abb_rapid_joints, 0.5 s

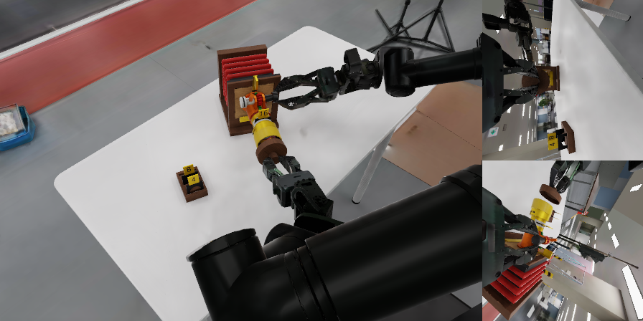R joints -28 -41 53 -77 -20 -25 17, 533 -59 163, 56 81 -15, 79 -47 39, 28. L joints 119 124 57 -114 -128 26 -46, 410 87 120, 82 -46 -35, 49 87 2, 20. Camera 73 535 789, 45 -44 -77, -70 -71 0
T_ROB_R: MoveAbsJ [-28.0,-40.7,52.8,-77.2,-20.2,-24.7,16.7], vmax, fine, tool0;
T_ROB_R: g_MoveTo 27.7;
T_ROB_L: MoveAbsJ [118.6,123.5,57.4,-114.0,-127.5,26.0,-46.2], vmax, fine, tool0;
T_ROB_L: g_MoveTo 19.9;

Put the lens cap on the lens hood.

T_ROB_R: g_MoveTo 0.0;
T_ROB_L: MoveAbsJ [122.5,127.4,58.2,-105.7,-135.3,32.6,-47.1], vmax, fine, tool0;
T_ROB_L: g_MoveTo 0.0;
